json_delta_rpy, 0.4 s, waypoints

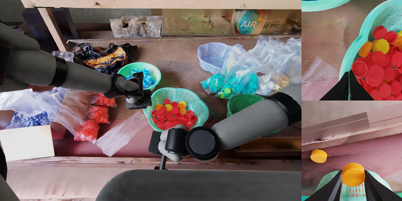R 306 5 71, 34 -10 -93, 25 97 -1, 29. L 501 87 86, 46 -31 -83, -11 -95 30, 1. Base. Camera 62 58 564, 69 1 -72, 2 -100 0

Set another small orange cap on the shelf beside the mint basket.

{"right": {"position": {"x": 8.6, "y": -2.3, "z": -29.8}, "rotation": {"roll": -0.4, "pitch": -1.7, "yaw": -0.4}, "grip": 0.28}, "left": {"position": {"x": 0.2, "y": -0.1, "z": 0.0}, "grip": 0.00}}
